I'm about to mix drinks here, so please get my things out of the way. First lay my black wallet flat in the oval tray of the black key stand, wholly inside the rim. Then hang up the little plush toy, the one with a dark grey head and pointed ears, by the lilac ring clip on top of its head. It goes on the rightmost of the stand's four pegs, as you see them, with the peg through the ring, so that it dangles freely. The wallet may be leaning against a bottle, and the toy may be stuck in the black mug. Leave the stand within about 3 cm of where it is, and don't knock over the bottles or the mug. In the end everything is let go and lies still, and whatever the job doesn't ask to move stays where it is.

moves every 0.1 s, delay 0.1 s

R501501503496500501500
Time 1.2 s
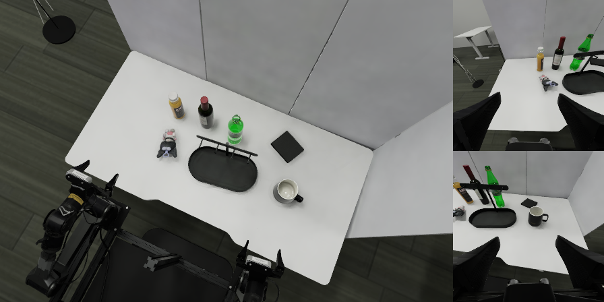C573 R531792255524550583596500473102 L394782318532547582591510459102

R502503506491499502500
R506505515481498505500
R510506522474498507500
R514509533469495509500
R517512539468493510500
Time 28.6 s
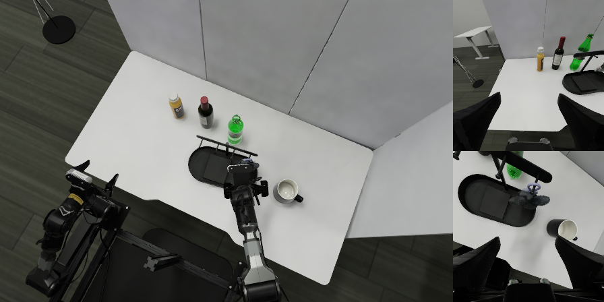C573 R518800307511594534599487504100 L394782318532547582591510459102

hold
hold
hold
hold
hold
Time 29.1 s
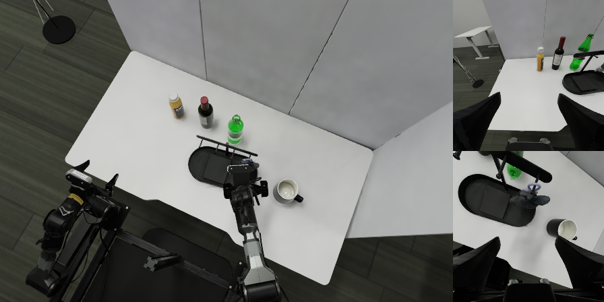C573 R518800307511593534599486504100 L394782318532547582591510459102

hold
hold
hold
hold
hold
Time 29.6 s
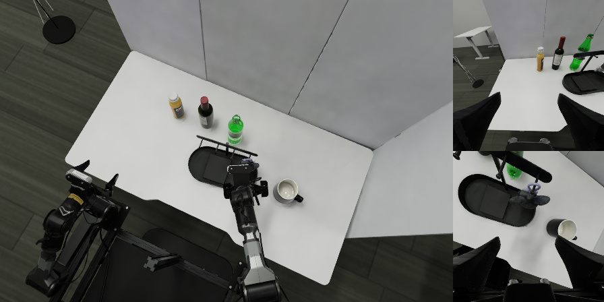C573 R518800307511593534599486504100 L394782318532547582591510459102

hold
hold
hold
hold
hold
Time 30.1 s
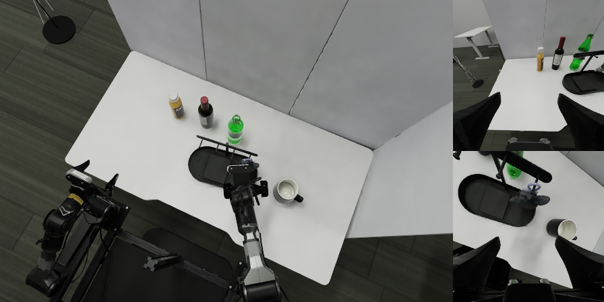C573 R518800307511593534599486504100 L394782318532547582591510459102

done
